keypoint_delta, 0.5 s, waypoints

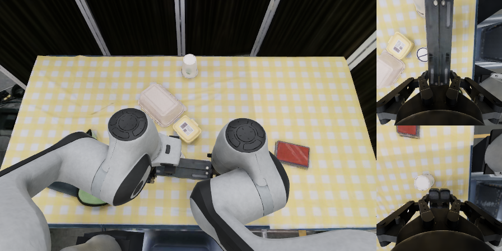R 94 707 142, -1 100 0, -11 0 -99, 57. L -107 708 163, 0 100 1, -11 1 -99, 58. Camera 841, -1 92 38, 100 1 0

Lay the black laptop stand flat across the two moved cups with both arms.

R556515552496501458506500537 L556516547504500538495500459
